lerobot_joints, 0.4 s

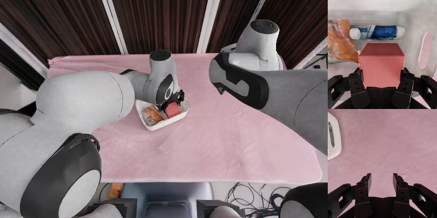R joints -4 4 3 -128 0 132 -71, 533 -265 202, 0 0 -100, 41 -91 0, 40. L joints -13 22 -14 -120 -7 137 -91, 493 -30 96, -14 -12 -98, 43 -90 5, 56. Camera 154 -23 866, 40 4 -92, 1 -100 -3
{"right_j1.pos": -4.2, "right_j2.pos": 3.9, "right_j3.pos": 2.7, "right_j4.pos": -128.1, "right_j5.pos": -0.3, "right_j6.pos": 132.1, "right_j7.pos": -70.5, "right_grip.pos": 47, "left_j1.pos": -13.4, "left_j2.pos": 22.5, "left_j3.pos": -13.7, "left_j4.pos": -119.9, "left_j5.pos": -6.7, "left_j6.pos": 137.3, "left_j7.pos": -91.2, "left_grip.pos": 66}

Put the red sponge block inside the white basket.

{"right_j1.pos": -4.2, "right_j2.pos": 3.9, "right_j3.pos": 2.7, "right_j4.pos": -128.1, "right_j5.pos": -0.3, "right_j6.pos": 132.1, "right_j7.pos": -70.5, "right_grip.pos": 47, "left_j1.pos": -13.9, "left_j2.pos": 26.4, "left_j3.pos": -13.3, "left_j4.pos": -118.4, "left_j5.pos": -5.5, "left_j6.pos": 139.9, "left_j7.pos": -90.2, "left_grip.pos": 19}
